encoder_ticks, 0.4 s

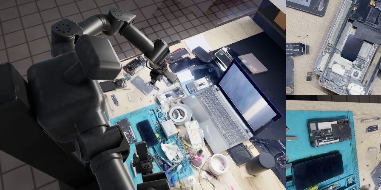R joints 17 -98 49 -136 -27 0 7, 147 -203 137, 12 65 -75, 98 -18 0, 33. L joints -71 34 -100 -89 49 67 -21, 434 192 60, 0 0 -100, -93 -38 0, 43. Camera 33 -476 1231, 21 46 -87, 91 -41 0
2244,929,2601,504,1744,2050,2128,33,1238,2434,909,1038,2605,2814,1811,43

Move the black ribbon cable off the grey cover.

2244,929,2601,504,1744,2050,2128,34,1285,2350,884,1160,2567,2751,1793,44
